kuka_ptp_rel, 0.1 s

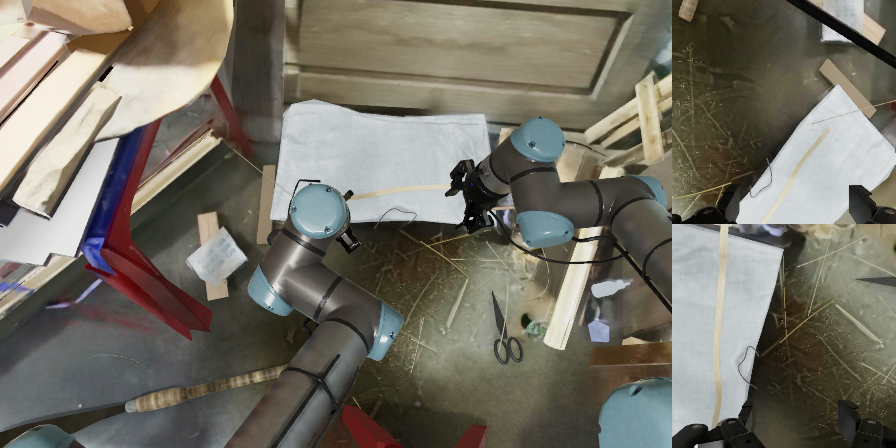R joints 86 -65 96 -125 -77 -97, 645 -235 305, 8 21 -97, -99 -5 -9, 71. L joints 47 -64 91 -136 -82 20, 641 22 361, 34 -13 -93, 84 49 24, 88. Camera 239 86 1311, 38 -7 -92, -17 -99 0

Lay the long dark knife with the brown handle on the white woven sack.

R: GRIP(70.1)
L: PTP_REL {A1 0.56, A2 -3.95, A3 1.20, A4 2.32, A5 0.49, A6 -2.90}
